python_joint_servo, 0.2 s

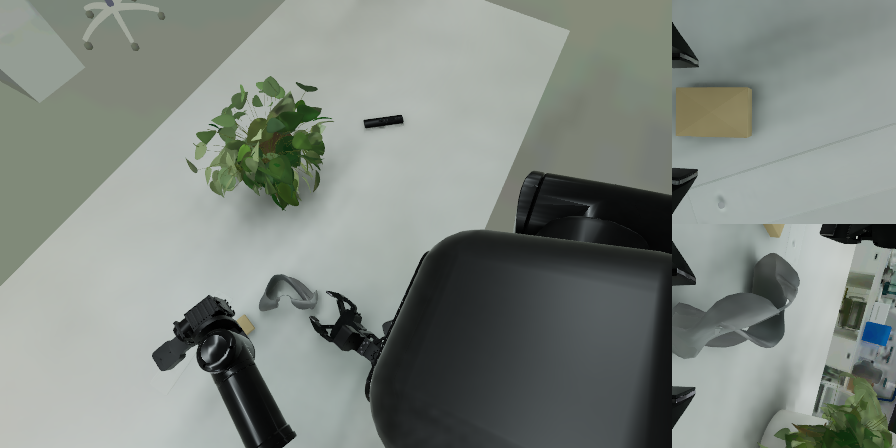R joints 23 -2 39 -71 10 -14 -52, 288 -54 52, 93 -17 -31, -9 -96 26, 75. L joints -21 6 -30 -67 106 -6 84, 463 116 69, 1 0 -100, 95 -33 1, 75. Camera 183 43 954, 19 -34 -92, -87 -50 0
right.servo_j([0.403, -0.031, 0.686, -1.246, 0.177, -0.236, -0.904])
right.gripper.move(0.075)
left.servo_j([-0.373, 0.100, -0.519, -1.177, 1.842, -0.106, 1.463])
left.gripper.move(0.075)

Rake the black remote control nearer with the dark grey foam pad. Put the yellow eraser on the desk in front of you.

right.servo_j([0.302, -0.009, 0.701, -1.114, 0.130, -0.278, -0.903])
left.servo_j([-0.393, 0.077, -0.530, -1.046, 1.843, -0.088, 1.371])
